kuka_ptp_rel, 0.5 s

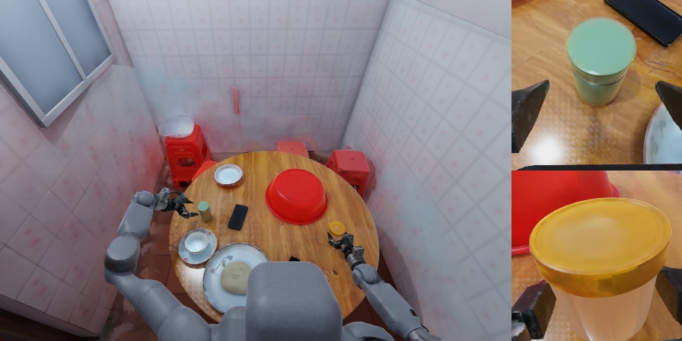R joints -68 31 11 97 56 -1 8, 572 -358 41, 91 16 -37, 18 -98 0, 78. L joints -30 -37 88 -43 -70 -4 64, 641 414 126, 38 -60 -70, -84 -54 0, 88. Camera -75 57 1192, 69 2 -72, 3 -100 0

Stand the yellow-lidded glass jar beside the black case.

R: PTP_REL {A1 -4.52, A2 -4.03, A3 2.92, A4 5.56, A5 2.42, A6 -0.05, A7 1.36}
R: GRIP(37.5)
L: GRIP(87.8)
